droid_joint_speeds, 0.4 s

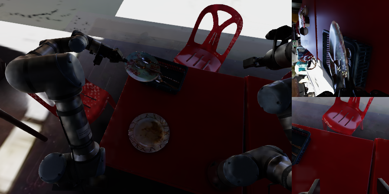R joints -72 -54 -113 -77 81 17, 378 -447 412, 46 -2 -89, -2 -100 1, 87. L joints -80 -123 -87 -93 34 -142, 628 139 152, -15 -87 -47, 10 46 -88, 3. Camera -103 -2 997, 49 1 -87, 1 -100 0

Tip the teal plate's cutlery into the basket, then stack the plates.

[0.00, 0.00, 0.00, 0.00, 0.00, 0.00, 0.00, -0.21, 0.21, 0.05, 0.28, 0.41, -0.49, 1.00]
